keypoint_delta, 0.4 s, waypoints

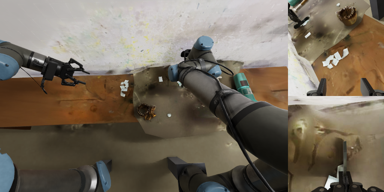R 273 714 385, 1 100 0, 100 -1 2, 5. L -308 555 293, 73 68 -3, -43 43 -79, 55. Camera 736, 1 95 33, 100 -1 0

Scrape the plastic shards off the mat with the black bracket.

R473499499504500501494500501 L500500500498502496502498504
